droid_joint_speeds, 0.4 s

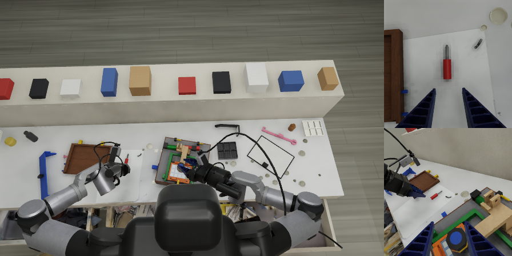R joints -32 -62 61 -121 2 10 -17, 362 -4 184, 52 79 -31, 72 -61 -34, 43. L joints -34 75 -57 -111 39 45 36, 398 297 61, 49 -8 -87, -16 -99 0, 39. Camera -1 -26 1341, 42 -2 -91, -4 -100 1

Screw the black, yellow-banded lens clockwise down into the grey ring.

[0.18, 0.20, -0.18, -0.37, -0.12, 0.83, 0.28, 0.53, 0.00, 0.00, 0.00, 0.00, 0.00, 0.00, 0.00, 0.61]
